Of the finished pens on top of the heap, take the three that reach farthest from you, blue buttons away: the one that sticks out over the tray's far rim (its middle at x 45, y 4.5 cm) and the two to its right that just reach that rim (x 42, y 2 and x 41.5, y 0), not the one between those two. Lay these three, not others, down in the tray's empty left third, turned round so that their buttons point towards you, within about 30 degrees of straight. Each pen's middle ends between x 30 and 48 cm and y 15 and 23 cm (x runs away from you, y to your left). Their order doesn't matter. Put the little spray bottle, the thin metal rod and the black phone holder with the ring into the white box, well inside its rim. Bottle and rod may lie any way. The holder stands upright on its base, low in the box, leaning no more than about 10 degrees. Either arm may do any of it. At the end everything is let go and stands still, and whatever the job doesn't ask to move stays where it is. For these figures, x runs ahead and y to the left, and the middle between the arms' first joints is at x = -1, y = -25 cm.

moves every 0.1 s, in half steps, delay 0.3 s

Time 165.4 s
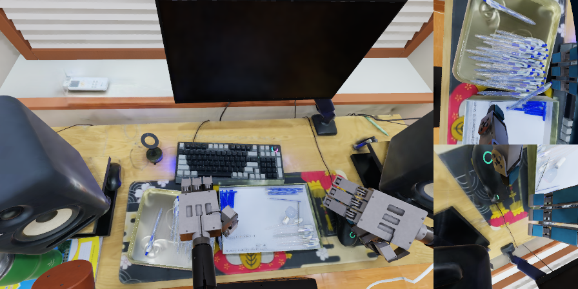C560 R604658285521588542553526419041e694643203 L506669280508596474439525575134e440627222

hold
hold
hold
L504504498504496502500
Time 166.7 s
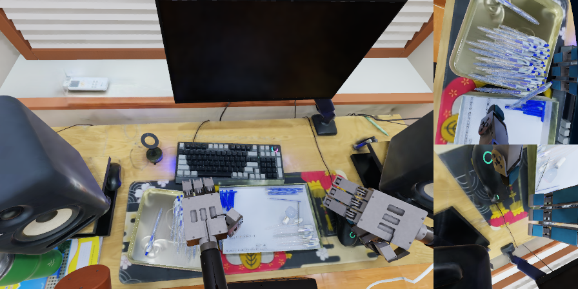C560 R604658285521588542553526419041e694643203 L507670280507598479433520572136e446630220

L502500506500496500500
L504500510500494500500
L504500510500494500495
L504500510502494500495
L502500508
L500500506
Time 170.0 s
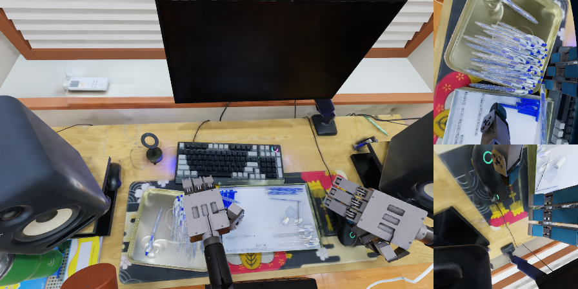C560 R604658285521588542553526419041e694643203 L508670284508598480430520568119e450630220

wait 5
L500502500500500500507
L500502500500500500506
hold
hold
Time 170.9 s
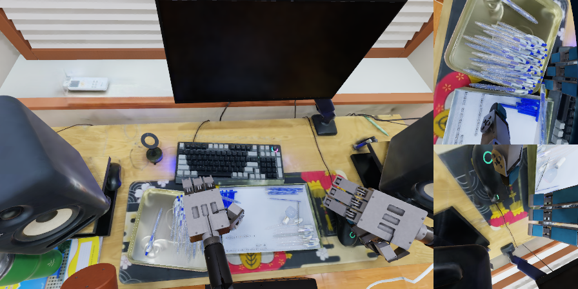C560 R604658285521588542553526419041e694643203 L508670284508598480430520568121e450630220

hold
hold
hold
hold
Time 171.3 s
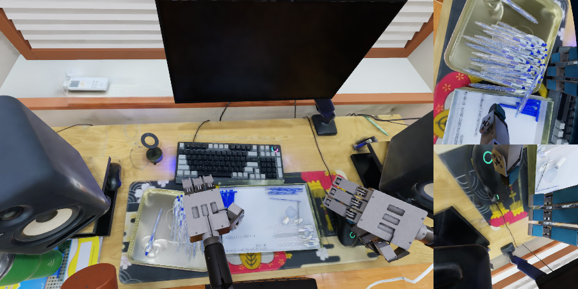C560 R604658285521588542553526419041e694643203 L508670284508598480430520568124e450630220

hold
hold
hold
hold
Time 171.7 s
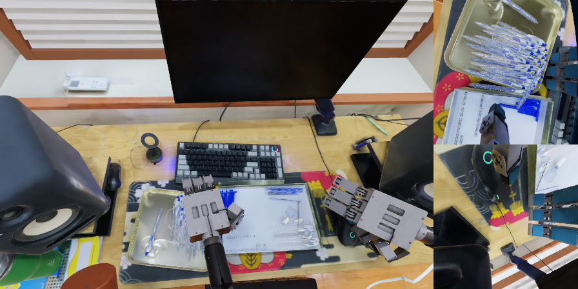C560 R604658285521588542553526419041e694643203 L508670284508598480430520568124e450630220

hold
hold
hold
hold
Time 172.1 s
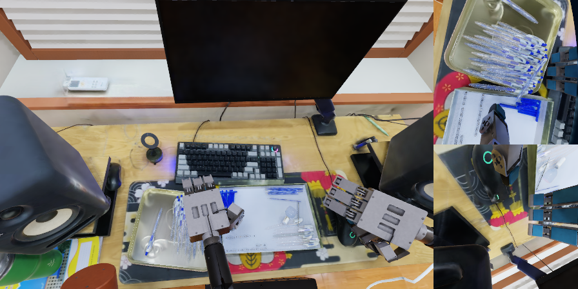C560 R604658285521588542553526419041e694643203 L508670284508598480430520568124e450630220

L498492502
L498484506
L498468508
L498456510
L491472514512518505486
L483492513520536507486
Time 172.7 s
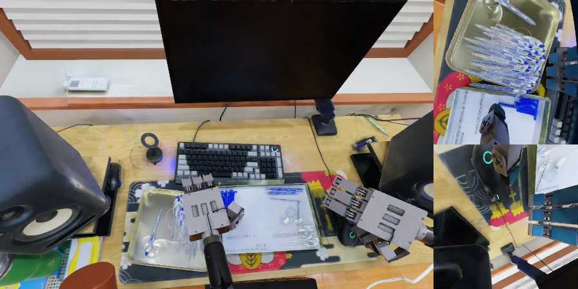C560 R604658285521588542553526419041e694643203 L508668284508598480430520568122e449629221

L475504511522542511488
L475506511522542511487
L475508511522540511486
L471506515522540511488
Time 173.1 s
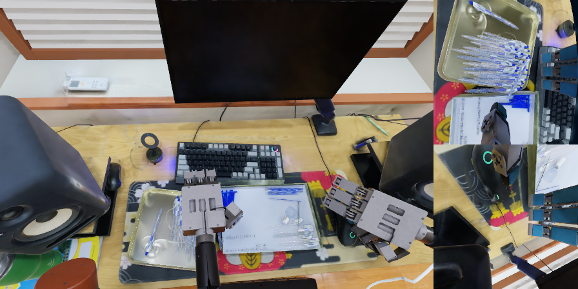C560 R604658285521588542553526419041e694643203 L507663286503599487440513579104e441626223

L475506511516530511493
L482504509514520509495
L494502504508512502500
L494500502
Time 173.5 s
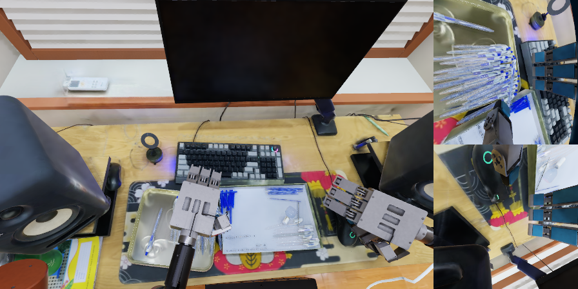C560 R604658285521588542553526419041e694643203 L503664289495600504469495595074e421618223

hold
hold
hold
L500502500
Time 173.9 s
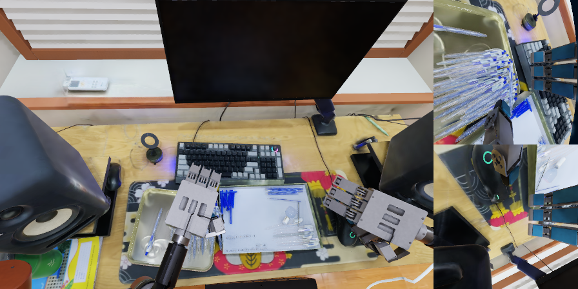C560 R604658285521588542553526419041e694643203 L500664290493599511478488597068e416614222

L500504500
L500504500
L500506500
L500506500
L498506500
L498506498
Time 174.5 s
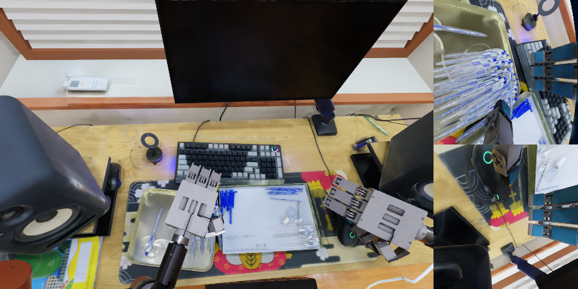C560 R604658285521588542553526419041e694643203 L500665290493599511478488597068e416614222

L500504498
L500504500
L500506500
L498506500
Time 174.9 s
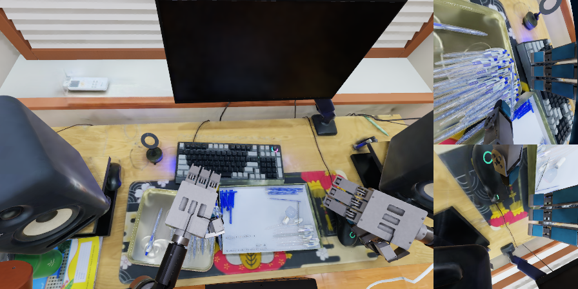C560 R604658285521588542553526419041e694643203 L500666290493599511478488597068e416615222

L498506500
L500504502500500502496
L500504502
L500504502
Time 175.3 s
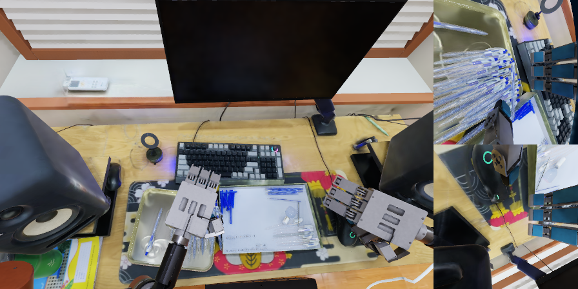C560 R604658285521588542553526419041e694643203 L500667290493599511478488597068e417615222

L500502504
L500502504
L500502504
L500504504
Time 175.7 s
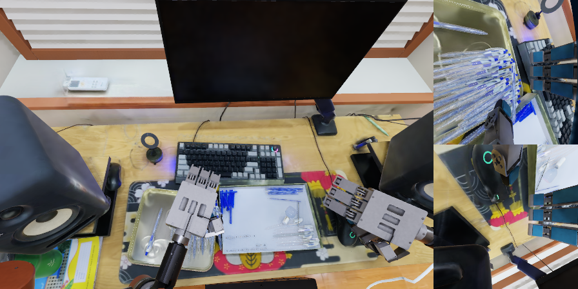C560 R604658285521588542553526419041e694643203 L500668290492599511479488597064e417615222

L500504504
L500502504
L500502504
hold
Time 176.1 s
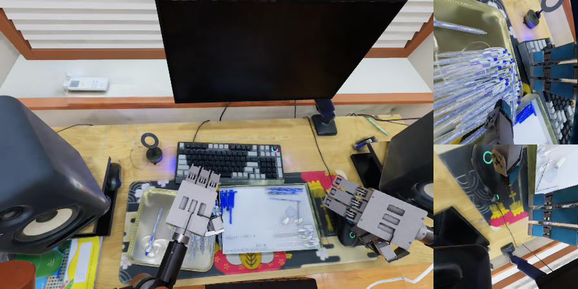C560 R604658285521588542553526419041e694643203 L500669291492599511479488597064e417615222

L502500504500500498489
L502500506500500498489
L500500506
L500500504
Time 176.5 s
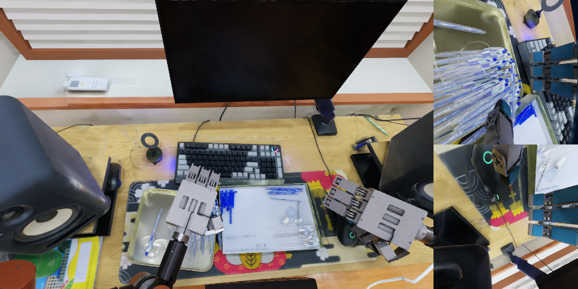C560 R604658285521588542553526419041e694643203 L500669292492599511479488597059e417615222

L500502504
L500502506
L500500506
L500500504
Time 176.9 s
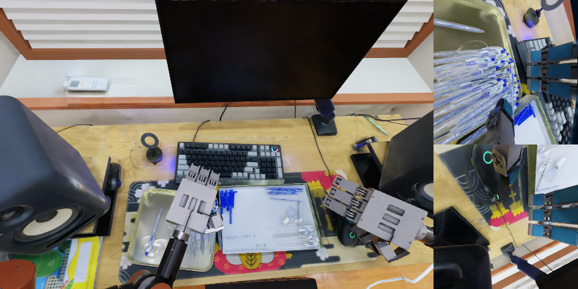C560 R604658285521588542553526419041e694643203 L500669293492599511478488597051e417615222

L500500504
L502500506
L502500506
L500500504
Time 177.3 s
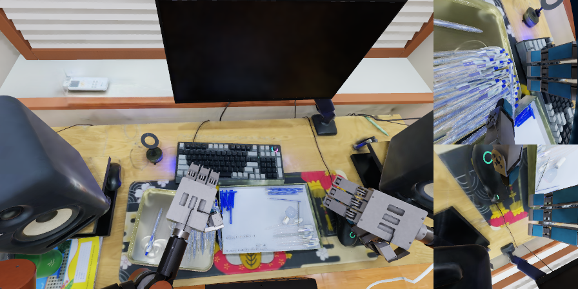C560 R604658285521588542553526419041e694643203 L500669293492599511478488597051e418615223

L500500504
L500500506
L500500504
L500500504500500500489
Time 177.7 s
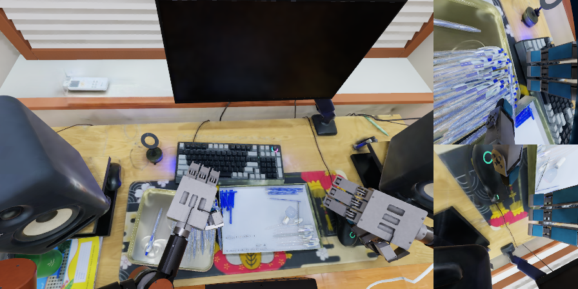C560 R604658285521588542553526419041e694643203 L500669294492599511479488597051e418615223

L500500506500500500489
L500500506
L500502504
L500502504
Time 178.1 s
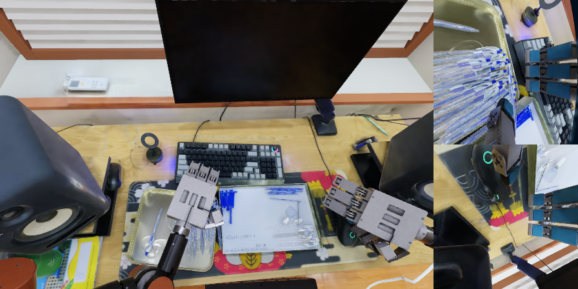C560 R604658285521588542553526419041e694643203 L500670295492599511479488597041e418615223

L500500506
L502500506
L502500504
L500500504
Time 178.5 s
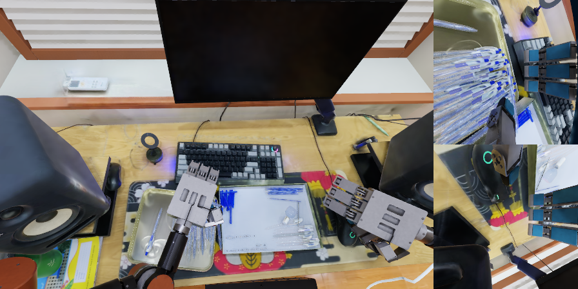C560 R604658285521588542553526419041e694643203 L500670296492599511479488597039e419614224

L500500506
L500500506
L500500504
L500500504
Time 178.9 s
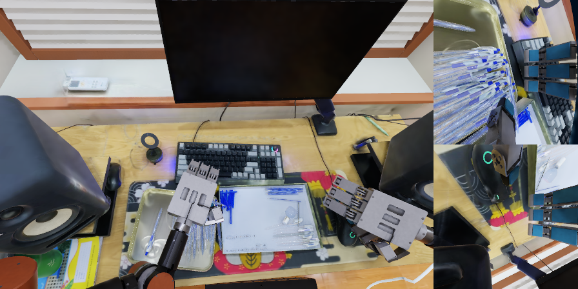C560 R604658285521588542553526419041e694643203 L500670297492599511479488597039e419614224

L500500506
L500500504
L500500504500500500490
L502500506500500500490
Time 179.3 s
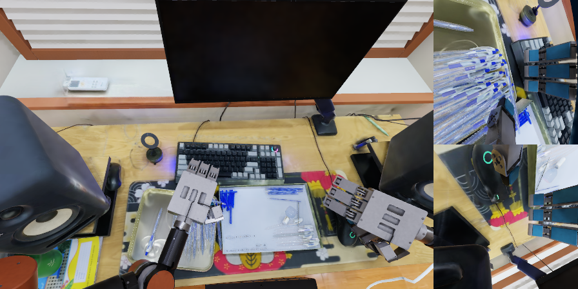C560 R604658285521588542553526419041e694643203 L500670298492599511479488597039e419614224

L502500506
L500502504
L500502504
L500500506
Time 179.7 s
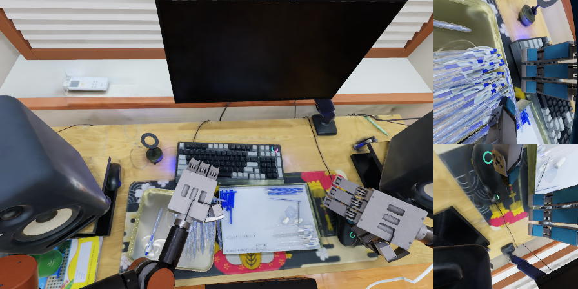C560 R604658285521588542553526419041e694643203 L500670299492599511479488597027e419614225

L500500506
L500500504
L500500504
L500500506
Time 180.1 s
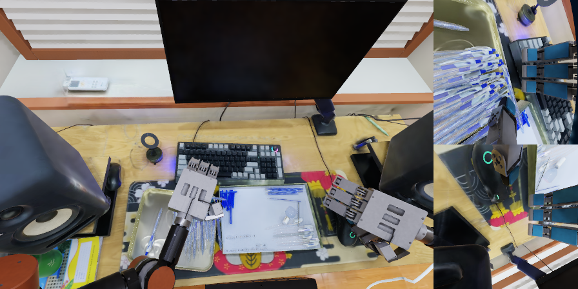C560 R604658285521588542553526419041e694643203 L500670300492599510479488597027e420614225

L500500506
L502500504
L502500504
L500500506
